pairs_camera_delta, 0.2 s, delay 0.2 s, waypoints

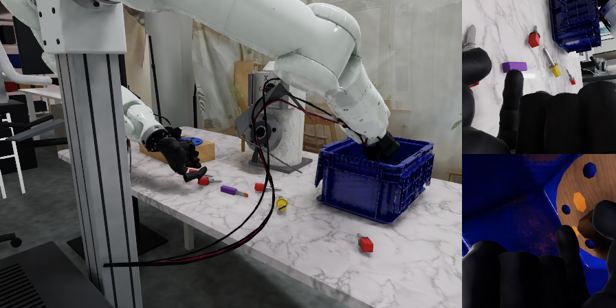R 430 53 900, 24 96 14, -60 26 -75, 25, tips -15 -140 196, -4 -166 189, -30 -138 94, -13 -136 83, 2 -128 80. L -87 41 953, 72 39 57, 52 24 -82, 24, tips -32 151 184, -21 171 180, -29 139 86, -18 136 76, 1 130 70. Camera 371, 0 -96 -29

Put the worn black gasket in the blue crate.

R: position x=-8 y=-96 z=-22 rotation rx=+0.6 ry=+0.2 rz=-0.4 grip=+4 thumb thumb_x=+0 thumb_y=-1 thumb_z=+0 index index_x=+0 index_y=+1 index_z=+0 | L: rotation rx=+0.0 ry=+0.1 rz=-0.3 grip=+4 thumb thumb_x=+1 thumb_y=+1 thumb_z=+0 index index_x=+0 index_y=-1 index_z=+0
